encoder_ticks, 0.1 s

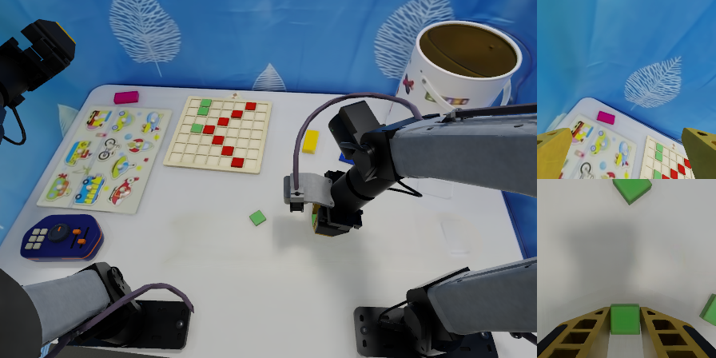R joints 23 80 34 -33 -21 -65, 186 -82 19, 0 41 -91, 100 1 1, 23. L joints 34 65 44 2 28 -17, 350 373 254, 95 9 -29, 20 -89 41, 94. Camera -79 -21 555, 55 5 -84, 4 -100 -4
2313,2962,2435,1668,1804,1305,23,2435,2792,2552,2071,2365,1860,94

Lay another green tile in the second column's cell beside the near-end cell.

2321,2875,2456,1665,1809,1312,16,2435,2792,2552,2071,2365,1860,94
